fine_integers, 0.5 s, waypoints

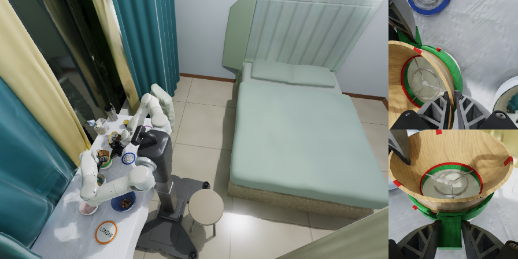R 431 -112 72, 60 42 -68, 57 -82 0, 24. L 472 -6 105, 13 -28 -95, -33 89 -31, 3. Camera -374 658 1519, 10 -62 -78, -99 -16 0
43137,-11245,7157,-25485,-8016,-11158,2395,47244,-648,10507,-5388,29819,-4649,341

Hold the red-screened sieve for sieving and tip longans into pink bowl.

43077,-11193,7158,-25489,-8017,-11151,8,47289,-412,10469,-5408,29788,-4653,2962
